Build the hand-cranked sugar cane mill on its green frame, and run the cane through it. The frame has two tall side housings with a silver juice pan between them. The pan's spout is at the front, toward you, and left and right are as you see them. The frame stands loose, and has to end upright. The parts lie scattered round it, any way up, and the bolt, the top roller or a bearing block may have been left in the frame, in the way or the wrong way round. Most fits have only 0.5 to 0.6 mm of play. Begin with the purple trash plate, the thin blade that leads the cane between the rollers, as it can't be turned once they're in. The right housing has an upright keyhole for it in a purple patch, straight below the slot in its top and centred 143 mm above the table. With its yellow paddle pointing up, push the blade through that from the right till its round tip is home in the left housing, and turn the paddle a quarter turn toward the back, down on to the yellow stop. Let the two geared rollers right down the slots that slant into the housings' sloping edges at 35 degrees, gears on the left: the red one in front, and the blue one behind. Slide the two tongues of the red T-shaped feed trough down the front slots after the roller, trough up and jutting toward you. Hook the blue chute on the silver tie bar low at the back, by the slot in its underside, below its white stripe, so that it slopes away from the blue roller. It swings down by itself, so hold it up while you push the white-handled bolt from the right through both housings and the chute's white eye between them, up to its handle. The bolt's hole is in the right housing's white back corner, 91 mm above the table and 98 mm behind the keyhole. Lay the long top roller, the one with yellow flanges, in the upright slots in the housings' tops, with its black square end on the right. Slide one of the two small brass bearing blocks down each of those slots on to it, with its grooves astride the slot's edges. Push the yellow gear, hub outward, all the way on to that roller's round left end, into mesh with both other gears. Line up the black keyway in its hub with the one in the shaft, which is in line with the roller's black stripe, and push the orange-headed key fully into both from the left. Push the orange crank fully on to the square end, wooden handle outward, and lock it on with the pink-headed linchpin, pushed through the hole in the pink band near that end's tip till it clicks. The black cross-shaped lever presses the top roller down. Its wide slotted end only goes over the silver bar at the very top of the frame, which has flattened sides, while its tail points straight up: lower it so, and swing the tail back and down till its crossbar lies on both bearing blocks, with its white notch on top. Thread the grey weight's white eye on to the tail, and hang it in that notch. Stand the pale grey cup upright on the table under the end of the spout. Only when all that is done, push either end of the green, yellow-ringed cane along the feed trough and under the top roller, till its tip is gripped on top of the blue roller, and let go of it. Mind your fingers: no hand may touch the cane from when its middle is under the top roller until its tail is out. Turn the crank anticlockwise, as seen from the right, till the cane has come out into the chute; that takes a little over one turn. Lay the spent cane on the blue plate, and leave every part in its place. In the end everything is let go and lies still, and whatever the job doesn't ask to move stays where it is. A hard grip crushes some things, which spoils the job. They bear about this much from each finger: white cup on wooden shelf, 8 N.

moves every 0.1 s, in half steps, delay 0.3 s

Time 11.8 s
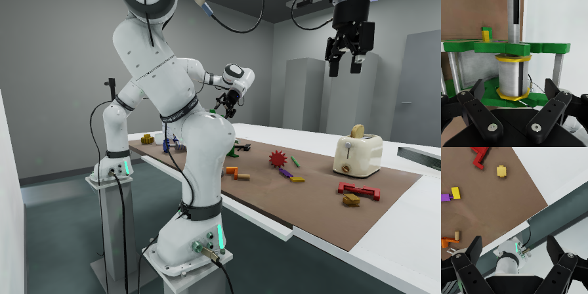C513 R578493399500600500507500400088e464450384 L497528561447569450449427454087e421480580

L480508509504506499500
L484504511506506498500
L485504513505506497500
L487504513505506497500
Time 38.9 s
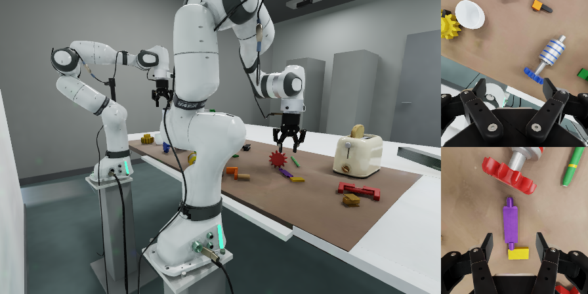C513 R573563487496600497599504512062e499446413 L411521606499600500592501460083e305465552

R483526504503498505500 L500494500
R485526503503496505500
R485522503505498504500
R487516502505498504500
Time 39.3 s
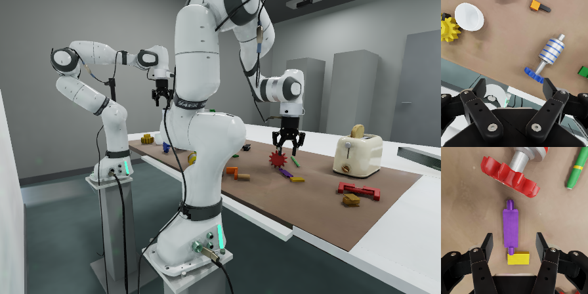C513 R573566488496600497599504513062e500446414 L411520606499600500590501457083e305465552

R486512500505498504500
R486508500505498504500
R486508500505498504500
R486508500505500504500
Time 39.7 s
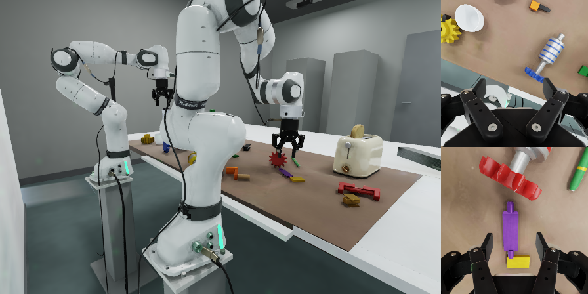C513 R573568488496600497599504514062e501447415 L411519606500600501590500456083e305465552

R489506498
R492502496
R497498495
R499496496
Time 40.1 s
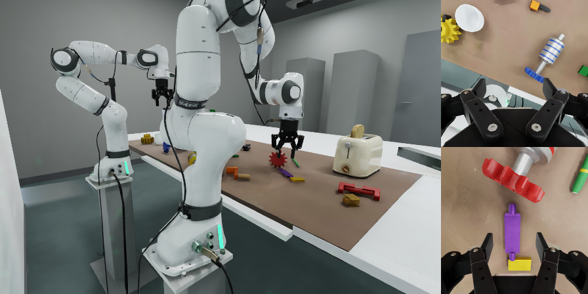C513 R572569489495600498599505515062e501447415 L410520606500600500590501456083e305465552

R501494497
R499494498
R497494499
R497494499
